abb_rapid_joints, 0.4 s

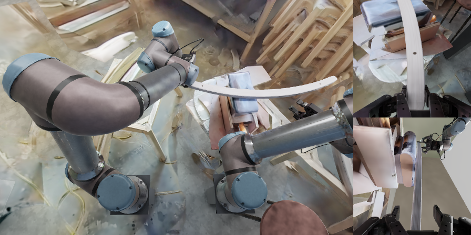R joints 7 -47 99 -50 -35 -95, 395 -556 187, 75 66 3, -6 3 100, 68. L joints 59 -71 106 -128 -111 -101, 510 -31 216, -13 -32 -94, -94 34 2, 35. Camera -34 14 1018, 41 1 -91, -1 -100 -1
T_ROB_R: MoveAbsJ [7.0,-46.8,99.0,-49.6,-34.9,-95.1], vmax, fine, tool0;
T_ROB_R: g_MoveTo 67.7;
T_ROB_L: MoveAbsJ [59.2,-71.3,106.3,-127.8,-110.6,-101.1], vmax, fine, tool0;
T_ROB_L: g_MoveTo 35.2;

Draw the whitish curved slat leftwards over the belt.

T_ROB_R: MoveAbsJ [6.0,-49.1,100.0,-53.8,-37.8,-87.1], vmax, fine, tool0;
T_ROB_L: MoveAbsJ [58.1,-70.0,104.6,-126.9,-110.8,-102.3], vmax, fine, tool0;
T_ROB_L: g_MoveTo 0.0;
